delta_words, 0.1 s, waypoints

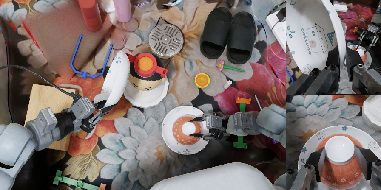R 170 1336 169, -77 64 1, 2 1 100, 46. L -80 1031 199, 74 52 43, 54 -8 -84, 10. Camera 1436, 0 98 21, 100 0 0

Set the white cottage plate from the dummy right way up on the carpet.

R right 0 tipaway 0 close 45 L left 3 down 17 near 12 tipaway 6 cw 5 tipleft 8 close 10
